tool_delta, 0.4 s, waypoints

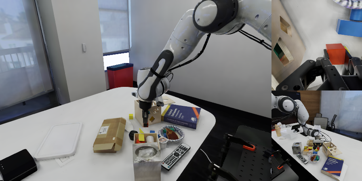R 42 542 822, -1 100 3, -5 3 -100, 30. Camera 616, -1 37 93, 100 3 0

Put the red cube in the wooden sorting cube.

R514485396497503496470
